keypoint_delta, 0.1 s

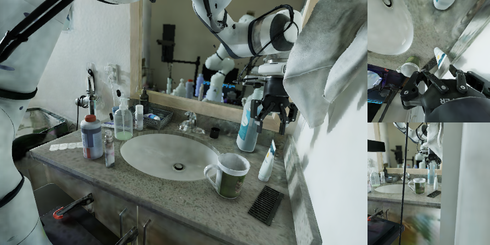R 299 233 540, 2 97 -24, 100 -1 0, 69. Camera 409, 4 39 92, 100 -10 0

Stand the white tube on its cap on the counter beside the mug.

R529511514485496505493500487
